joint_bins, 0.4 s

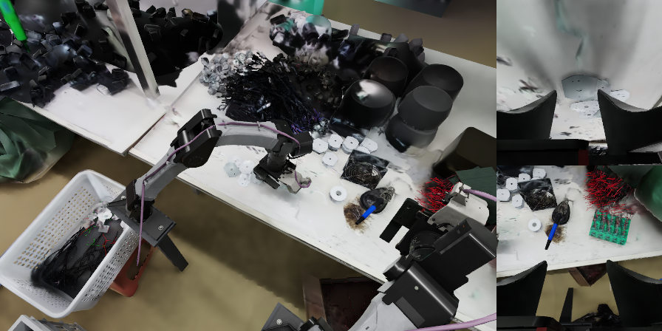R joints -17 58 75 -52 -14 -10, 273 -356 320, 84 0 -54, 1 -100 1, 87. L joints -37 137 113 -68 -1 58, 365 74 18, -2 3 -100, -100 9 3, 60. Camera -92 -187 908, 43 31 -85, 59 -81 0

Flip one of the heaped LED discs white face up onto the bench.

128 128 128 128 128 128 255 128 128 128 128 128 128 173
